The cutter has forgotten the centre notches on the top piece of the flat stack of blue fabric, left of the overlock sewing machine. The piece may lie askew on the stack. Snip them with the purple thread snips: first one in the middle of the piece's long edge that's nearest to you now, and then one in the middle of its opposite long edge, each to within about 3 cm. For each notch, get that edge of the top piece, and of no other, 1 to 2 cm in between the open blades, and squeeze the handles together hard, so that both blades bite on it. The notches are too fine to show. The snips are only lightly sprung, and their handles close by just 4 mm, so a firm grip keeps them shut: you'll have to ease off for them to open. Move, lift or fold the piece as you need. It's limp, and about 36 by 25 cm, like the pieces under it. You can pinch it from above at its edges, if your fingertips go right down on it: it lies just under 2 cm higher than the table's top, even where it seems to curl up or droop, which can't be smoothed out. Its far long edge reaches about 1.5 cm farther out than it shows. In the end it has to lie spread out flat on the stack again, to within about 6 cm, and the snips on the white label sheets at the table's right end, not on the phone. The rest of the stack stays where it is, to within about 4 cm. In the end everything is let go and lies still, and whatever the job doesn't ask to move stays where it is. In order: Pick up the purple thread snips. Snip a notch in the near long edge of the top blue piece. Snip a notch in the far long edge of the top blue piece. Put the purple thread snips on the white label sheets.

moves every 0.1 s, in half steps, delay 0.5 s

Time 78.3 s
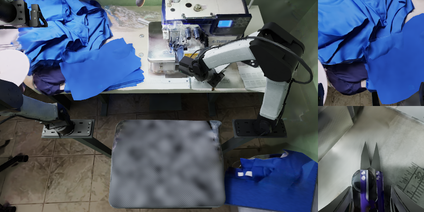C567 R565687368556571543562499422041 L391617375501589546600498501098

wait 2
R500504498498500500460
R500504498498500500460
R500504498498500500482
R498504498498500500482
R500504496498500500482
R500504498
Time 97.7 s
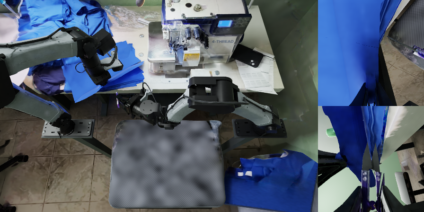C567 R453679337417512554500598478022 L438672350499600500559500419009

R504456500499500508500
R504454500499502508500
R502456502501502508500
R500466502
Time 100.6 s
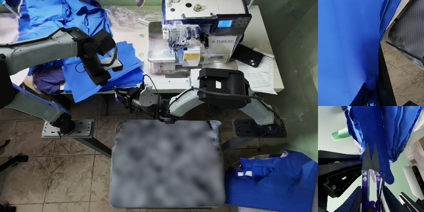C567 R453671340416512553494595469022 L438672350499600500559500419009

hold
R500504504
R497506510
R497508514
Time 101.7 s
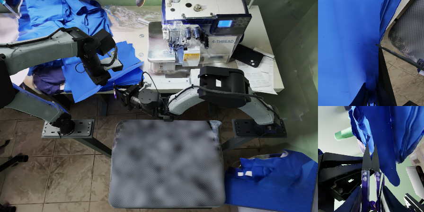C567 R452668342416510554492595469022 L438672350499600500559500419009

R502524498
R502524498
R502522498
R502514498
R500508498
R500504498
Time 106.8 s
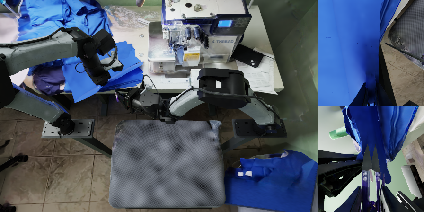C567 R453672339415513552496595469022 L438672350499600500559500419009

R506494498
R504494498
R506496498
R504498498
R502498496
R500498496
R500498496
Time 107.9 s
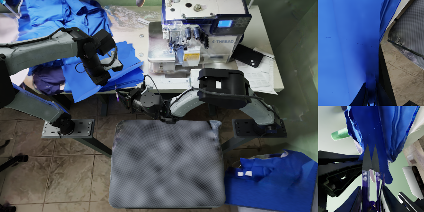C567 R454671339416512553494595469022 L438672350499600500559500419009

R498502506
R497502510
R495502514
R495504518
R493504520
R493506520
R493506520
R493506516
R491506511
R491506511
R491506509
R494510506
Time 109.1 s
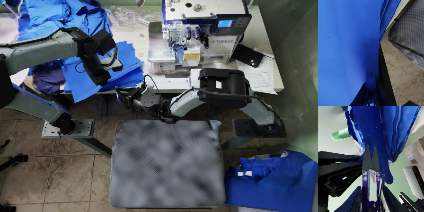C567 R454671340417512554494595469022 L438672350499600500559500419009

R498516502
R498520500
R500522500
R502520500
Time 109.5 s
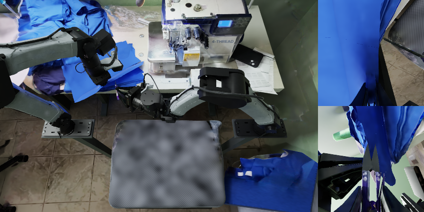C567 R454669342416511554492595469022 L438672350499600500559500419009

R502514500
R502508500
R502506502
R502506500
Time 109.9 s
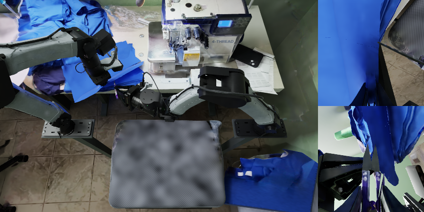C567 R453670342416510553492595469022 L438672350499600500559500419009

R502506500
R502504500
hold
hold
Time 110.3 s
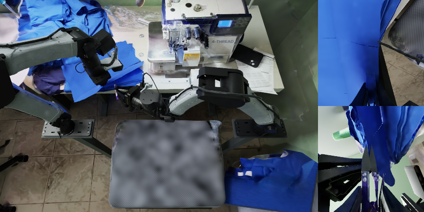C567 R453671342416511553493595469022 L438672350499600500559500419009

hold
R502498502
R502494504
R502490504
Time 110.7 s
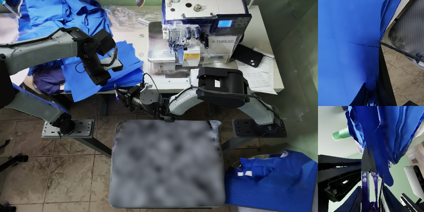C567 R453671342416511553493595469022 L438672350499600500559500419009

R502486506
R502484506
R502482504
R500480504
R500480502
R500480502
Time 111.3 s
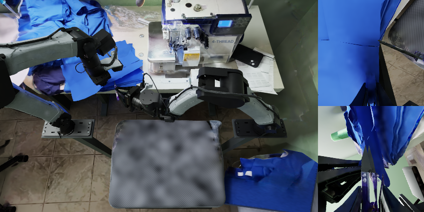C567 R453672342416513553495595469022 L438672350499600500559500419009

R500480502
R500480500
R500482500
R500482500
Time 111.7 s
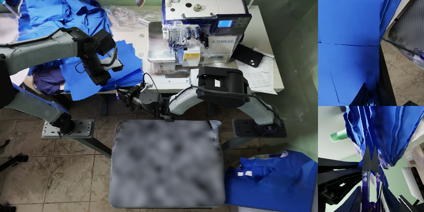C567 R453672343416513553495595469022 L438672350499600500559500419009

R500482500
R500486500
R500492498
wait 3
R500504502
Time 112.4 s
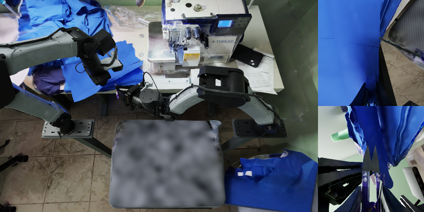C567 R453671343416512553494595469022 L438672350499600500559500419009

R499506508
R497508510
R497508514
R497508510
R496508506
R494508502
R494508502
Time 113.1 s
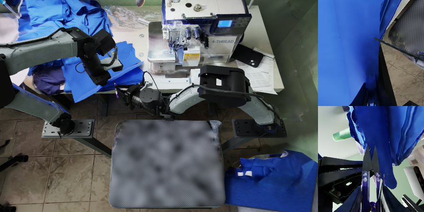C567 R453670343416512553494595469022 L438672350499600500559500419009

R494508502
R494508502
R494508502
R496508502
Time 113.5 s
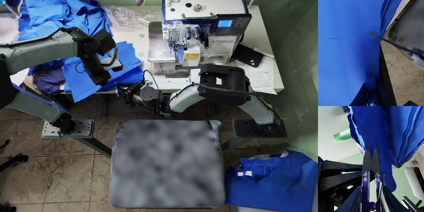C567 R453670344416512553494595469022 L438672350499600500559500419009

R498510502
R500514502
R500514500
R500514500
R500514500
R500508500
hold
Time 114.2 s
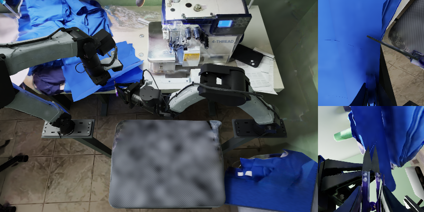C567 R453669344416511553493595469022 L438672350499600500559500419009

hold
hold
R500500502
R500500506
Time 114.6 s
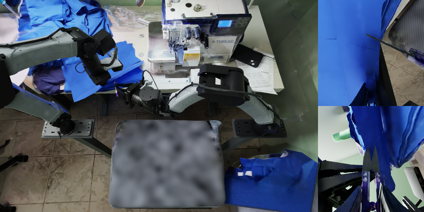C567 R453670345416512553494595469022 L438672350499600500559500419009

R500500504
R500500504
R500502502500500498478
R500502502500500498478
R500502500500500500480
R500502500498500500480
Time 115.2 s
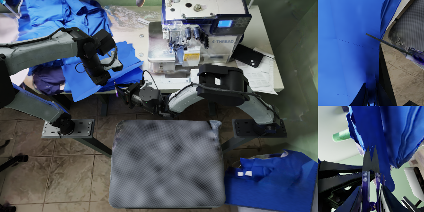C567 R453670345416512553494595469022 L438672350499600500559500419009

R500502500498500498480
hold
hold
R500496502
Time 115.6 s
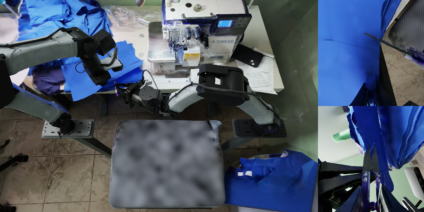C567 R453670345416512553493595469020 L438672350499600500559500419009

hold
hold
hold
R500496500
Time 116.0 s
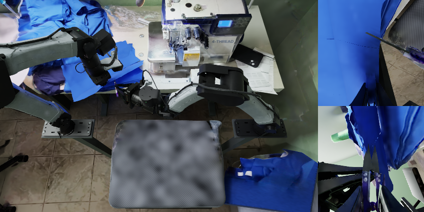C567 R453671345416513553495595469020 L438672350499600500559500419009

R500496500
R500496500
R500494500
R500496500
R500496500
R500496500
R500496500
R500496500
R500496500
R500496500
R500496500
R500496500
R500496500
hold
hold
hold
hold
hold
R500496500502500502508
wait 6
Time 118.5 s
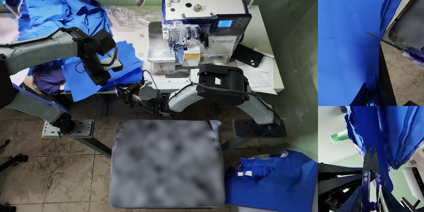C567 R453671345416513553495595468020 L438672350499600500559500419009

R500502498500500498514
hold
R500504500500500498495
R500502498500498498487
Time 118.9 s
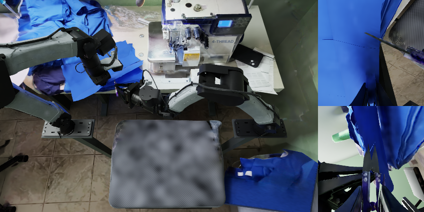C567 R453671345416512553494595468021 L438672350499600500559501419009

R500504498500498498493
hold
hold
hold
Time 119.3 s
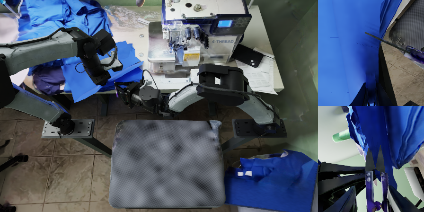C567 R453670345416512553494595468031 L438672350499600500559501419009

hold
hold
hold
hold
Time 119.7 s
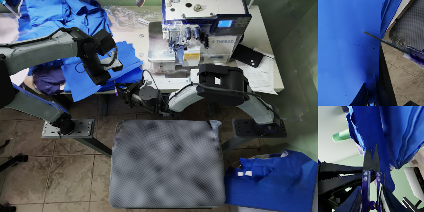C567 R453671345416512553494595469022 L438672350499600500559501419009

R502498494
R505496488
R508492478
R510488477
R508482473
R506478468
R506480470
R510482475
R510482477
R509482481
R507484484
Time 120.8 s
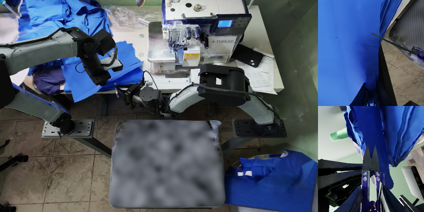C567 R453671343415513552496595468022 L438672350499600500559501419009

R507486488
R507490492
R507490492
R505490492
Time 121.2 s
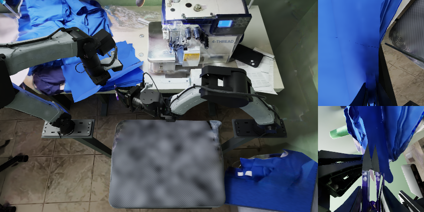C567 R454670340415513551496595469022 L438672350499600500559501419009

R502492496
hold
hold
hold
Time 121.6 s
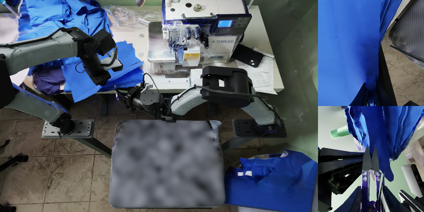C567 R454669339415513552496595469022 L438672350499600500559501419009

hold
L500510500
L500522500
L498532498
